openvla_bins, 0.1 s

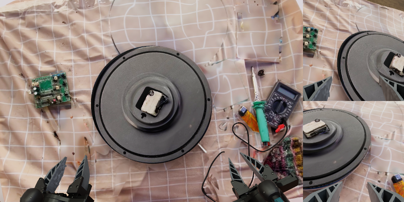R 180 123 564, -29 -61 74, 91 -41 2, 25. L -156 127 557, 16 -70 69, 93 -14 -35, 50. Camera 741, -1 -13 -99

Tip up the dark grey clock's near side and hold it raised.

125 131 144 122 128 112 74 140 134 140 121 151 109 154
